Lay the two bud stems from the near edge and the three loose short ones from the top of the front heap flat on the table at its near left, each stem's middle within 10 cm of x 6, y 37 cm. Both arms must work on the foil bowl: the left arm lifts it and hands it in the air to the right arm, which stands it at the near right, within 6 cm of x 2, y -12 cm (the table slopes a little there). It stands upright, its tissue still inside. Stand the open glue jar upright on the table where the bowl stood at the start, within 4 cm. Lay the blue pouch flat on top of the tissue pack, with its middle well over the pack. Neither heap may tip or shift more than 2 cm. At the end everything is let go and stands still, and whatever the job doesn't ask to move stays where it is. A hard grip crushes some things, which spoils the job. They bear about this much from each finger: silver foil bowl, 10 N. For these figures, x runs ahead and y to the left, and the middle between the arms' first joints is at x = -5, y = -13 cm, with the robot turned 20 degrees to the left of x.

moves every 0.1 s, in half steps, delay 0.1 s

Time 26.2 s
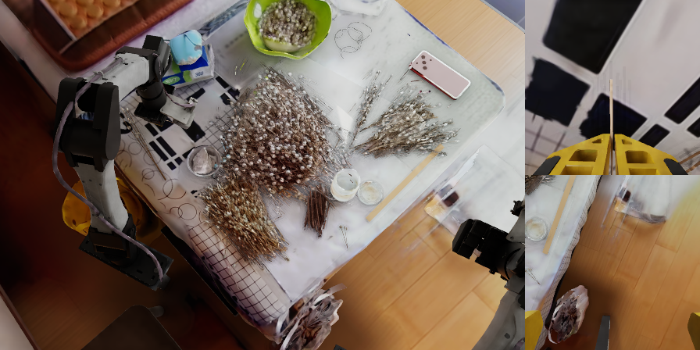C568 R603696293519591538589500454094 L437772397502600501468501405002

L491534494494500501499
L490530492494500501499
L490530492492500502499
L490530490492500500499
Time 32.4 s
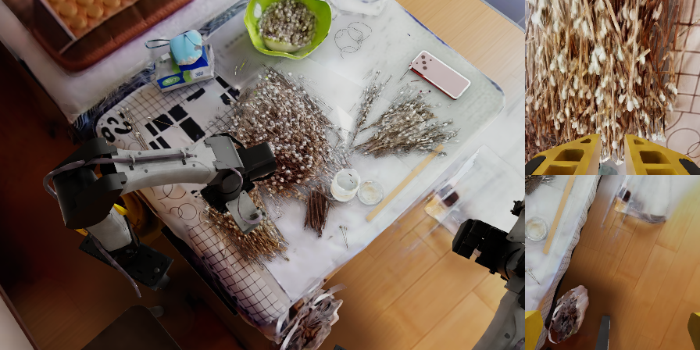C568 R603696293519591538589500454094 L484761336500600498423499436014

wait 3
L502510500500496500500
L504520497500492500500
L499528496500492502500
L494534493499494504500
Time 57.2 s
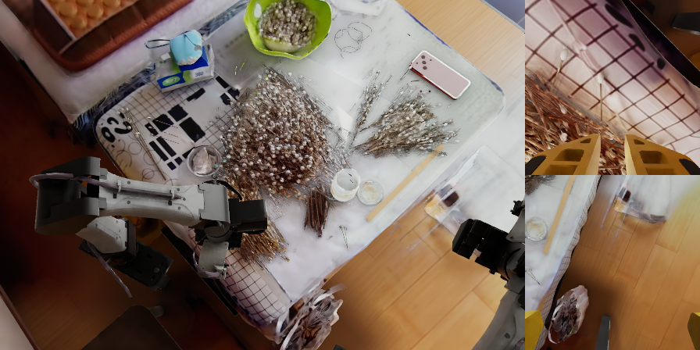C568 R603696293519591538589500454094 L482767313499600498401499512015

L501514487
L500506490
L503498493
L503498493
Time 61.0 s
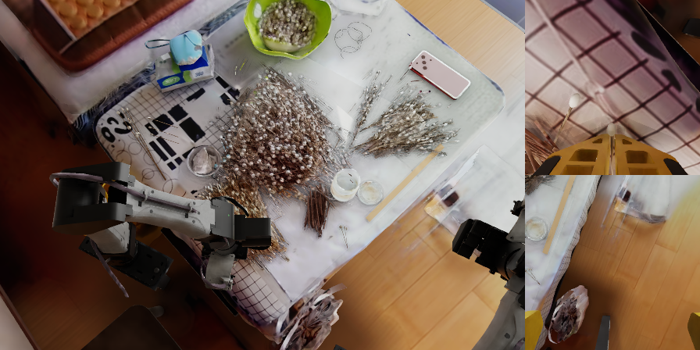C568 R603696293519591538589500454094 L484775310500600498401500511002

L490506500
L490506500
L504482501499502496499
L518458500500500490499
L515448501500500492499
L516438501500500492499
L521438502500502490499
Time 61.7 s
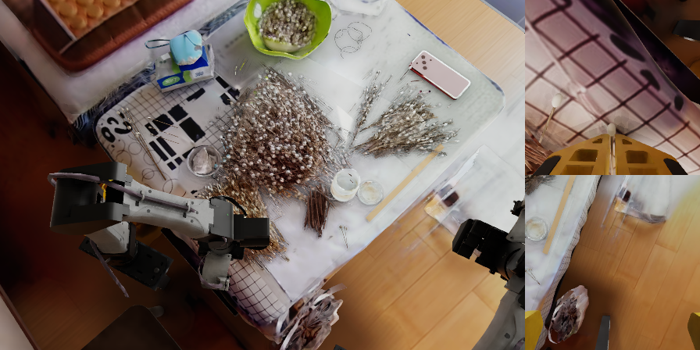C568 R603696293519591538589500454094 L481773309495600497401495511002

L521444502500500490499
L523454501500500490499
L529462502501500487499
L533466501501502485499
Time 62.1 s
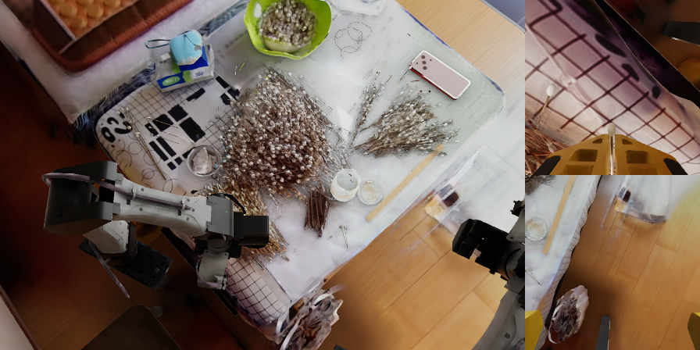C568 R603696293519591538589500454094 L480770309493600497401493511002

L531468502501502485499
L529468502501502485499
L529468502501500485499
L525474501500500488499
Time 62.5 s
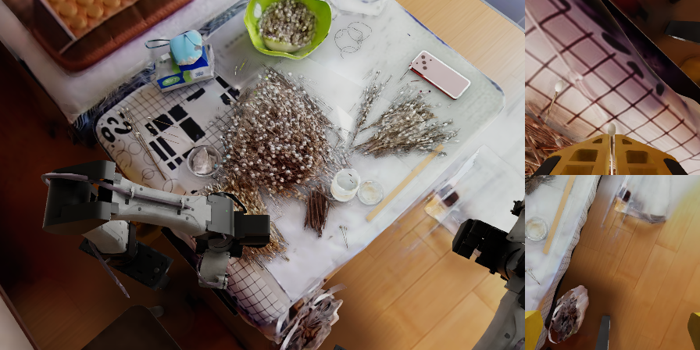C568 R603696293519591538589500454094 L482767309497600497401497511002

L515486501500500492499
L504494501
hold
hold
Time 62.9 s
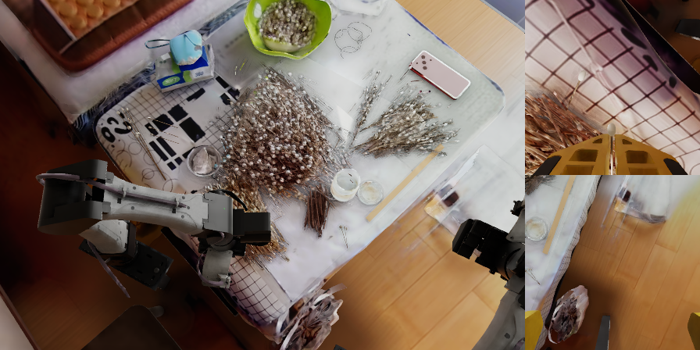C568 R603696293519591538589500454094 L484766309499600498401500511002

hold
hold
L491484516500490500499
L480468533500478500499
L464454565500458500499
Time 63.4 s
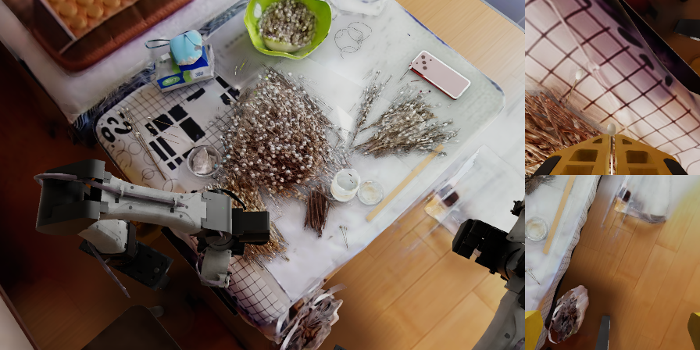C568 R603696293519591538589500454094 L480763313498600497400498505002

L457448589501444496499
L444468612501434496499
L436488622502430498499
L424504626500430502499
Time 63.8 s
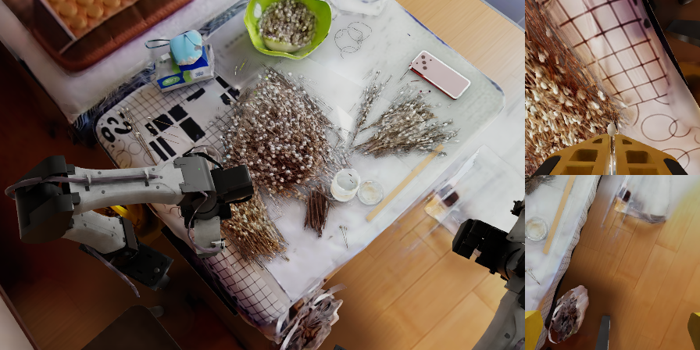C568 R603696293519591538589500454094 L471757333502600499406502465002

L415514622497434505499
L413516622497438505499
L416518624496438503499
L424526624496438503499
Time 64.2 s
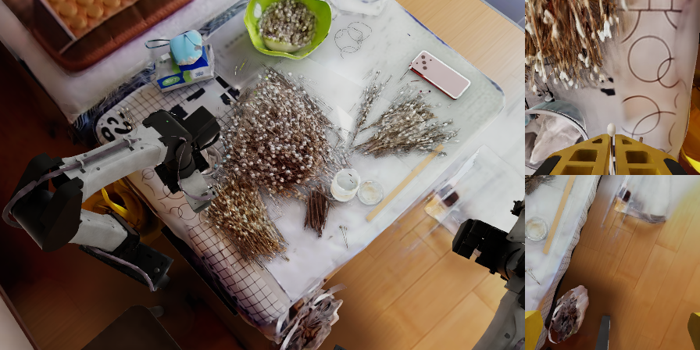C568 R603696293519591538589500454094 L456758352501600498425500434002

L430532625498438500499
L439556607498440500499
L444574593496440501499
L460574562494450501499
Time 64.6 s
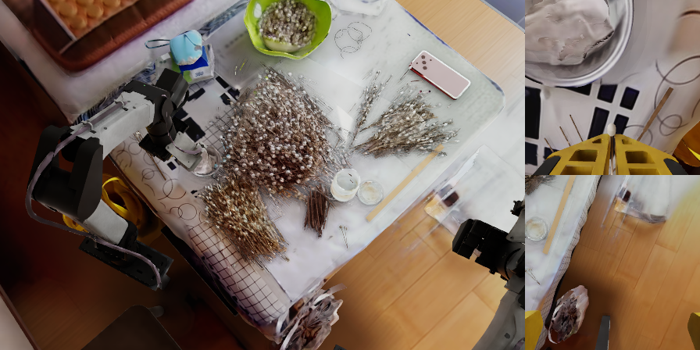C568 R603696293519591538589500454094 L445765372503600500451501413002

L472566541494460501499
L486550521496474501499
L490544512496484501499
L493532504496490501499
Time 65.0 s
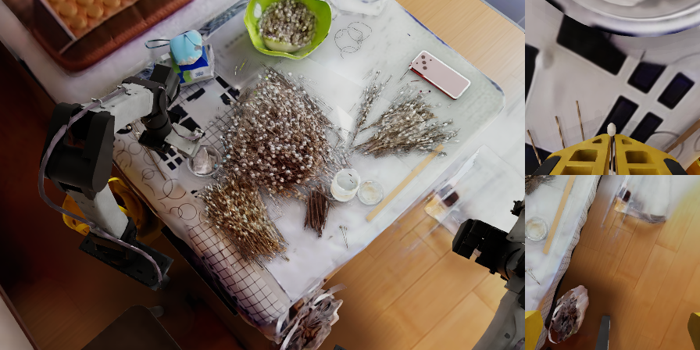C568 R603696293519591538589500454094 L441773378502600500465501406002

L493526497494492501499
L494522493494494501499
L494520493494494501499
L494520493494494501499
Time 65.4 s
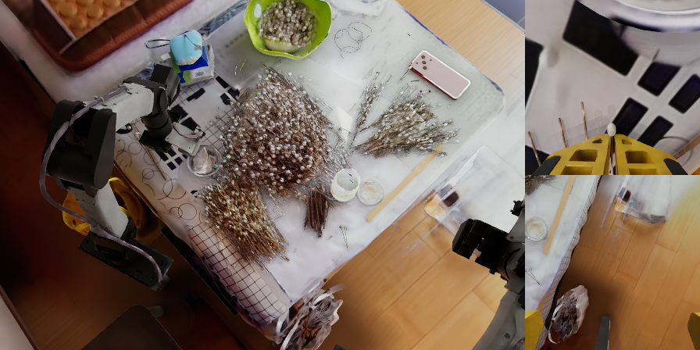C568 R603696293519591538589500454094 L441773378502600500466501406002

L494520493494494501499
L494518493494496501499
L496512493
L497508495
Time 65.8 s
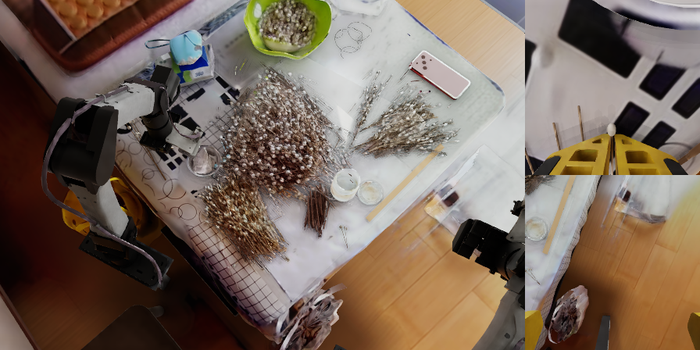C568 R603696293519591538589500454094 L441775378502600499468499405002

L499504494
L499504494
L499504494
L499502496
